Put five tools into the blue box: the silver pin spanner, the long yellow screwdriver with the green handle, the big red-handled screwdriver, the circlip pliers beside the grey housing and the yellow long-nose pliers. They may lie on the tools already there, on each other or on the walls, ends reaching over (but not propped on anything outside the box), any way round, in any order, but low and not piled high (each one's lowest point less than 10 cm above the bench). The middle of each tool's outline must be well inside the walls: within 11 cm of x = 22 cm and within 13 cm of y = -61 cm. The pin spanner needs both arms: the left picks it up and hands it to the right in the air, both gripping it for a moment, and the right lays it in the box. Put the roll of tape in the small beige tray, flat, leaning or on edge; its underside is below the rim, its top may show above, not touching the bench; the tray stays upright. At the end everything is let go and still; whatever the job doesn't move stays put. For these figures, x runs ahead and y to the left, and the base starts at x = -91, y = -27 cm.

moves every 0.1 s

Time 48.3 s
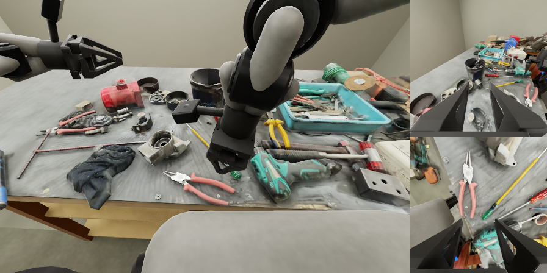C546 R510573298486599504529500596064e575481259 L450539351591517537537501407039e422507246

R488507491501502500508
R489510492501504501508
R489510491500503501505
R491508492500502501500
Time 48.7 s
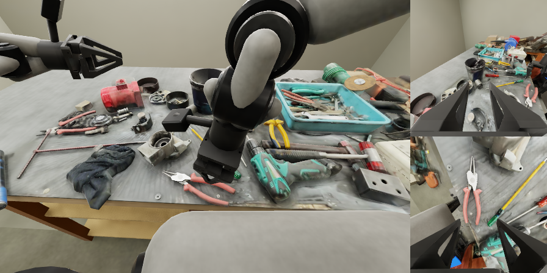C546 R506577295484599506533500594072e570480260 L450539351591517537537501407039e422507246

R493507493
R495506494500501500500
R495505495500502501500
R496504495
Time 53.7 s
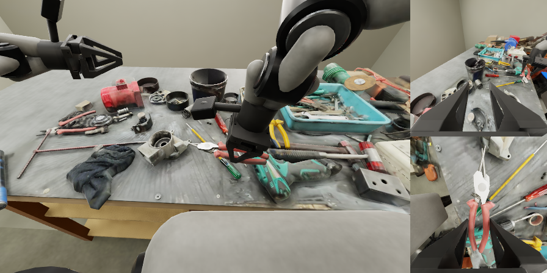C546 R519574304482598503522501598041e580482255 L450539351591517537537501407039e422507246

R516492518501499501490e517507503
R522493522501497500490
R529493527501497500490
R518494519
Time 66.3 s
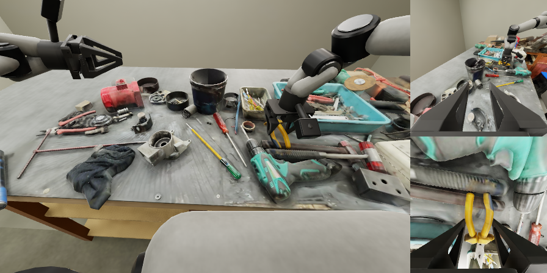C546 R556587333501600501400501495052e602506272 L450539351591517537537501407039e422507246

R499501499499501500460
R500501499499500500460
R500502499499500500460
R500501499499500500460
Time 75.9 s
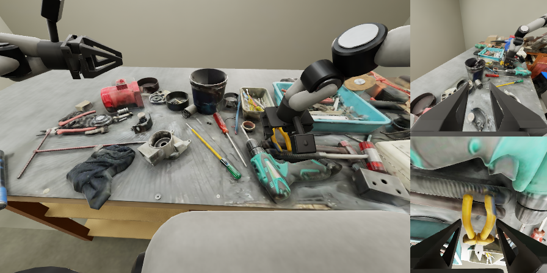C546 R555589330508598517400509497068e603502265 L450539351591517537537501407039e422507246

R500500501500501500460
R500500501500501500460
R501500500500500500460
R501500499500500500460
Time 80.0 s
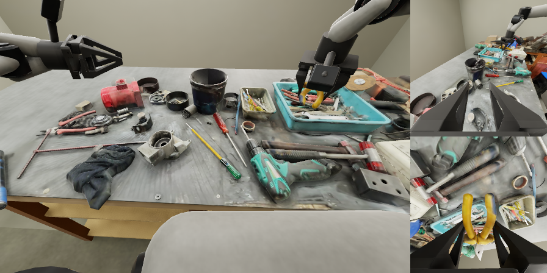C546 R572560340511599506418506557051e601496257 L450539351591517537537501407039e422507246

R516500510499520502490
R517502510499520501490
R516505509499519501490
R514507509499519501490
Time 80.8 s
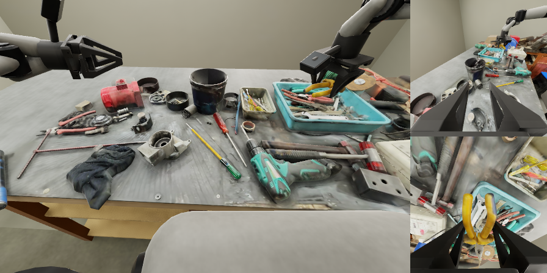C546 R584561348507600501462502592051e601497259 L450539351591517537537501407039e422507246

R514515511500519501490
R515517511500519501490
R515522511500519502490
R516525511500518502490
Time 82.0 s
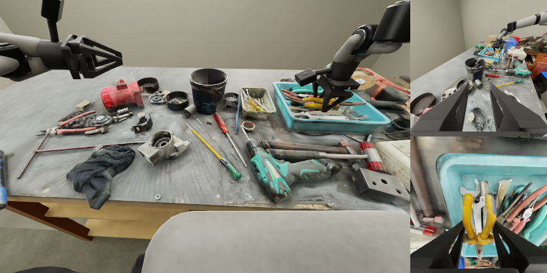C546 R595579355503600499502501600051e601502268 L450539351591517537537501407039e422507246

R503510502
R503510502500502499490
R503510502
R502506502
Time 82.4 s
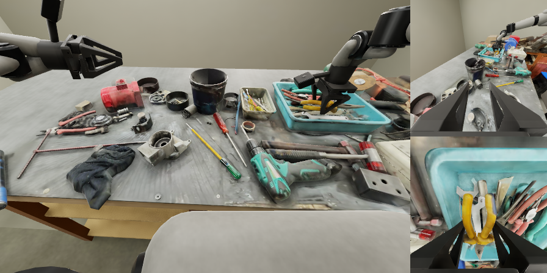C546 R595581356503600499505501600051e601503269 L450539351591517537537501407039e422507246

R502504501
R502503501
R502503501
R502503500
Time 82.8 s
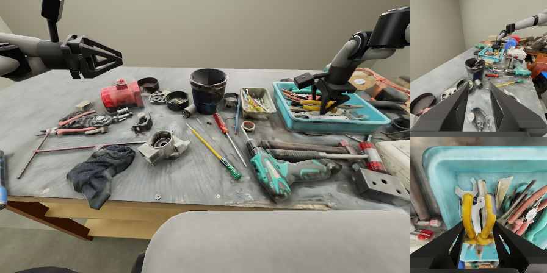C546 R596582356503600499505501600051e601503270 L450539351591517537537501407039e422507246

R501502500
hold
hold
hold
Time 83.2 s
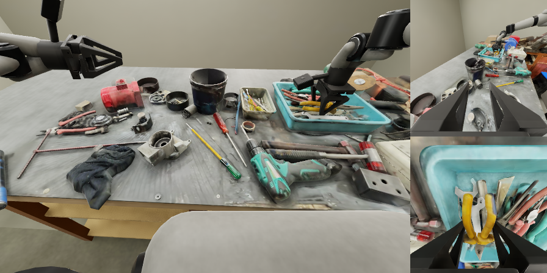C546 R596582356503600499505501600051e601503270 L450539351591517537537501407039e422507246

hold
R501502500
R500505500
R500504499
R499505499
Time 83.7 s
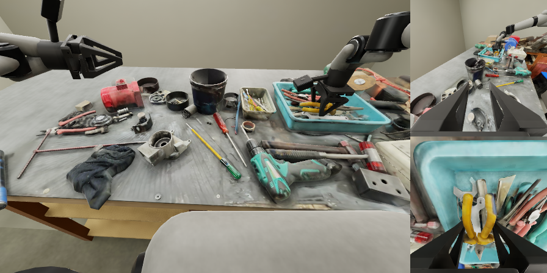C546 R596584356504600499505500600051e601504270 L450539351591517537537501407039e422507246

R499506500
R499505500
R498504499
R499505500
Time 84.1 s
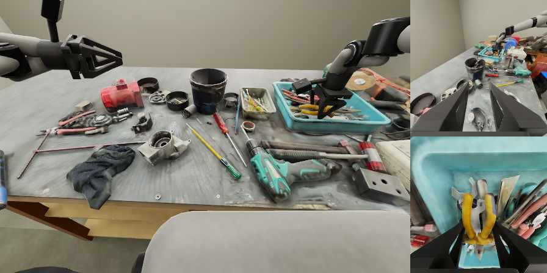C546 R596586356503600499505500600051e601505271 L450539351591517537537501407039e422507246

R499504500
R498505499
R499506499
R499504499
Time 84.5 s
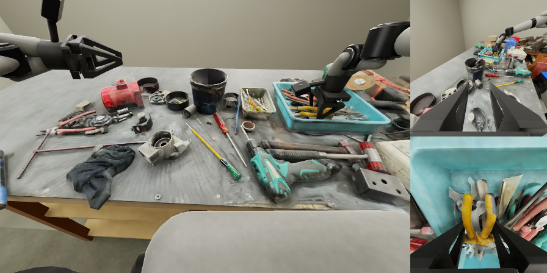C546 R596588356503600500506500600051e601505271 L450539351591517537537501407039e422507246

R498501500500500500514
R498501500500500500512
R498501499500500501510
R498500499
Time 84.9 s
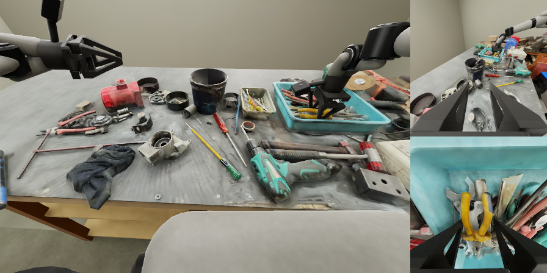C546 R596588357504600500506499600061e601505271 L450539351591517537537501407039e422507246

R498500499
R498501498
R499500498
hold
R498500500
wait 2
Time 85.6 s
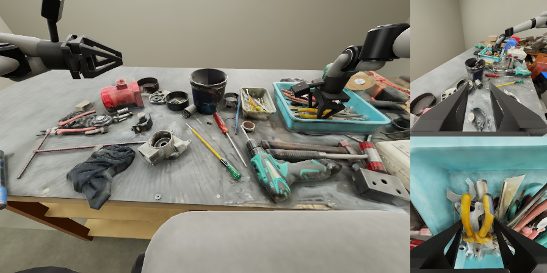C546 R596588356504600500506500600061e601505271 L450539351591517537537501407039e422507246

hold
hold
R498478499500495499500
R496457499500491499500
R494451501501485499496
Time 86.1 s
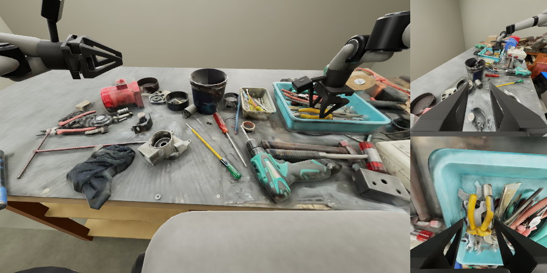C546 R594580355503600498496502600060e601503269 L450539351591517537537501407039e422507246

R494457502502482499500
R491473498501481499494
R489481497501482498500
R483485496501481498500
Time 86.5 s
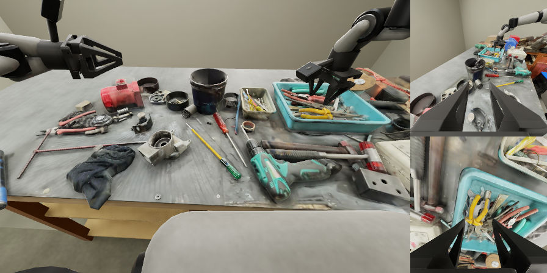C546 R588571354504600500469501595053e601500266 L450539351591517537537501407039e422507246

R475487496501480499500
R473490495501480499494
R474493495501480498494
R471495495501480499494
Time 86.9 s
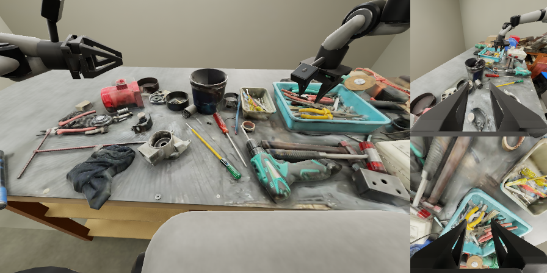C546 R578569351504600501443501582046e600499265 L450539351591517537537501407039e422507246

R469496496501480499500
R468498496501479499500
R469500496502479499500
R470503496502480500494
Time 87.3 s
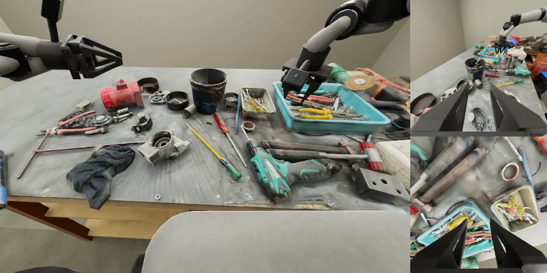C546 R565569349504600503422501563042e599499268 L450539351591517537537501407039e422507246

R470505496501480499494
R470507497501479499494
R470511495501479500500e499508514
R474513495501481500495e500509514
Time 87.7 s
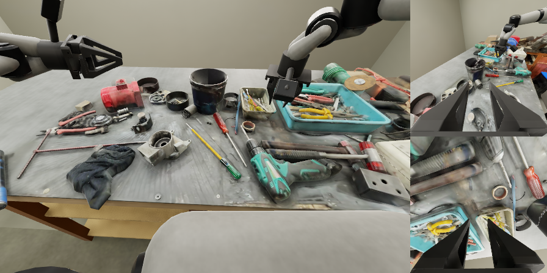C546 R553572347503600506407501538034e598500272 L450539351591517537537501407039e422507246

R480513496500485500500
R484511498500488500500
R489504500501492500500
R492503500501494500500
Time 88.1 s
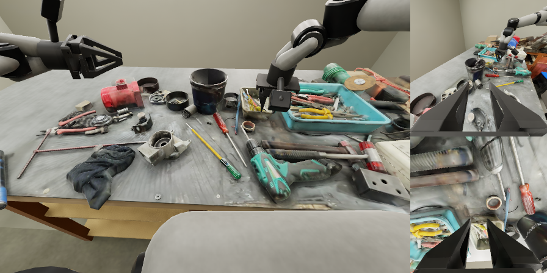C546 R548576346503600506403501524031e597503276 L450539351591517537537501407039e422507246

R492504500501493500500
R491506499500493500500
R491505499500494500500
R492503500501495500500
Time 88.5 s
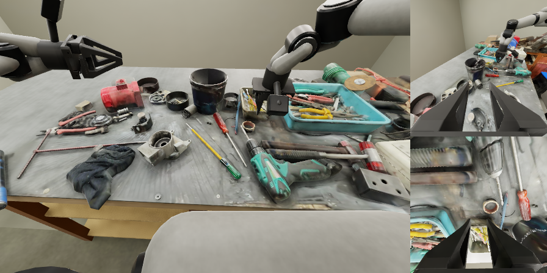C546 R546578345502600506401501516031e596504278 L450539351591517537537501407039e422507246

R493503500501495500500
R493503500501494500500
R494503500501495500500
R496501500
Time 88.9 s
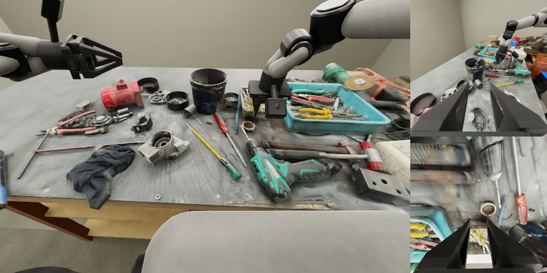C546 R544580345502600507401501511031e596504279 L450539351591517537537501407039e422507246

R498499501
R499498501
R499498502
R499499501
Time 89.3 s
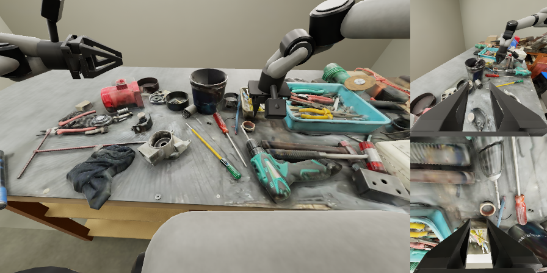C546 R544580345502600507400501510031e596504279 L450539351591517537537501407039e422507246

hold
hold
hold
R498511501500500500495
R497524502500500500495
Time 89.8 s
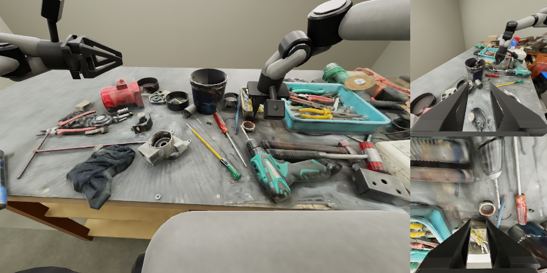C546 R543582346501600508400501509027e596505280 L450539351591517537537501407039e422507246

R497530500
R499530498
R500522499
R500516499
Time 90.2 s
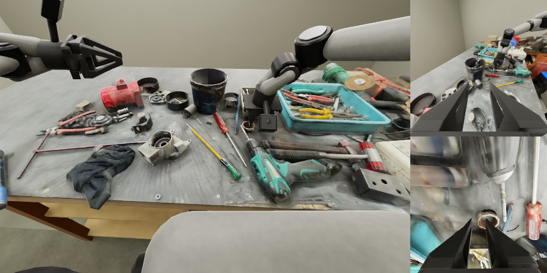C546 R542592346501600508400501509026e596509283 L450539351591517537537501407039e422507246

R500507500
R501503499
R501501499500501500475
R501501499500501500475
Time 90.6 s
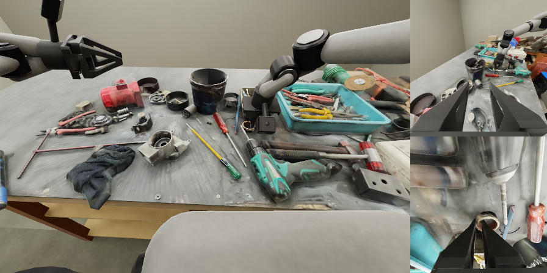C546 R542593346501600508400500509009e596510284 L450539351591517537537501407039e422507246

R502501499499501500490
R502500499499500500494
R502500499500501500494
R502500500500501500494
R506499499
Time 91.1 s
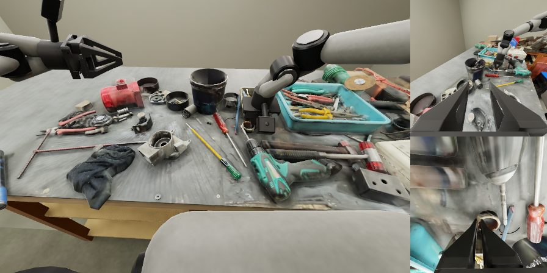C546 R542593346501600508400500509007e596510283 L450539351591517537537501407039e422507246

R511499498
R511489498
R507480498
R502463499
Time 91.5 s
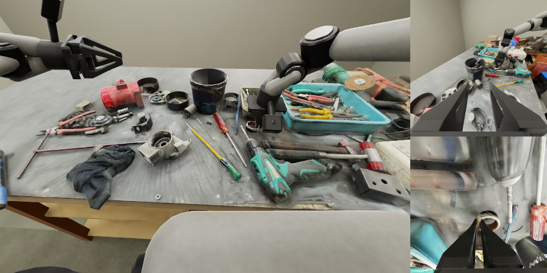C546 R545590344501600506400500510007e597508281 L450539351591517537537501407039e422507246

R501451499
R500463502
R502483504
R503497502
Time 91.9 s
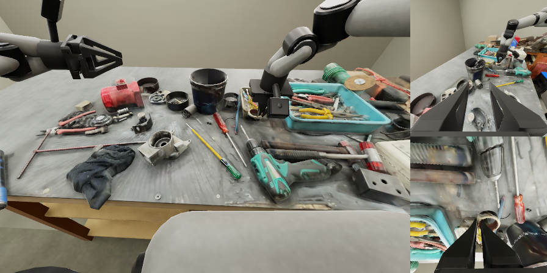C546 R544579344500600508400500509007e596504278 L450539351591517537537501407039e422507246

R503499501
R503498501
R503498501
R502498501
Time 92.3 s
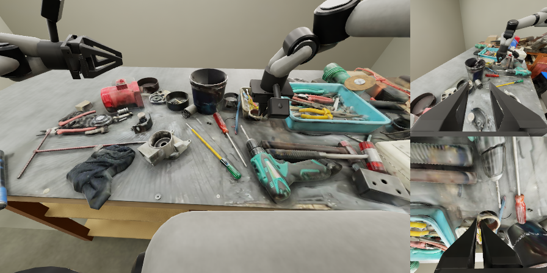C546 R545579344501600508400500509007e596504278 L450539351591517537537501407039e422507246

R501498501
hold
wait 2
R504496514
R508493528
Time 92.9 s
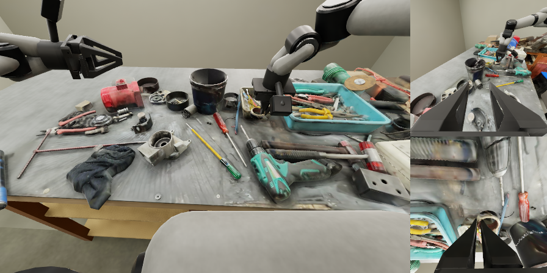C546 R547578348501600507401500510007e596505279 L450539351591517537537501407039e422507246

R507493533
R503498530499500500494
R503502532
R505503532
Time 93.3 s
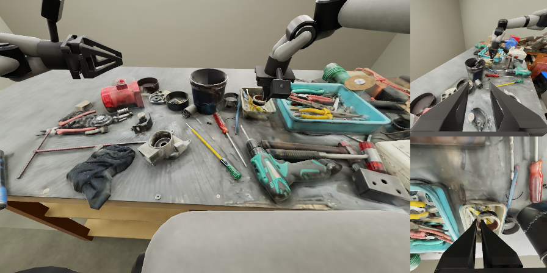C546 R551576362501600507401500512007e591510288 L450539351591517537537501407039e422507246

R504503532
R504503532500500499494
R503504528
R499504517
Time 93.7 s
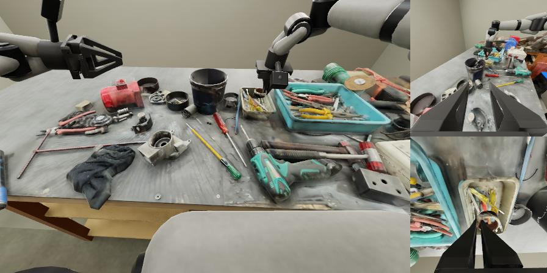C546 R555577374502600507401501513007e584516297 L450539351591517537537501407039e422507246

R498507513
R499508513
R500510512
R499509509
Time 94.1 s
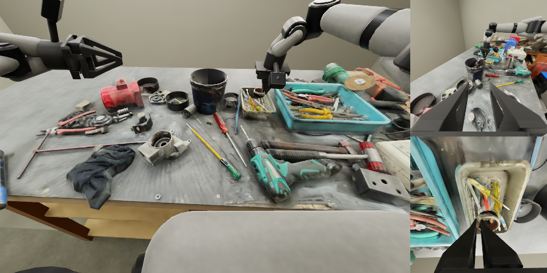C546 R556579378502600507401501513007e579519301 L450539351591517537537501407039e422507246

R497507507
R498505506
R498505505
R499505505
